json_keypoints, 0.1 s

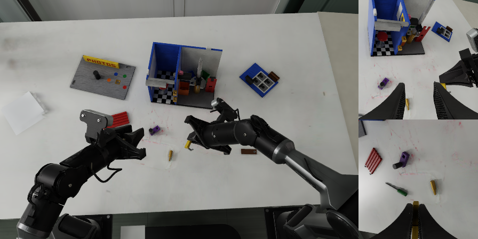R 245 -17 149, 18 56 -81, -42 -70 -57, 6. L 225 138 280, 61 -53 -59, -38 -84 37, 30. Camera 4 38 957, 35 -2 -94, -3 -100 1
{"right": {"points": [223.5, -83.2, 246.7, 250.6, -7.5, 156.7, 239.6, -25.6, 141.9]}, "left": {"points": [152.0, 201.7, 350.7, 215.2, 116.3, 289.4, 234.4, 158.7, 270.7]}}

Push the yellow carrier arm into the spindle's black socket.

{"right": {"points": [227.9, -85.7, 282.2, 255.5, 0.2, 202.5, 249.3, -12.9, 188.7]}, "left": {"points": [160.7, 185.0, 348.2, 211.4, 93.0, 284.9, 229.4, 133.4, 260.7]}}
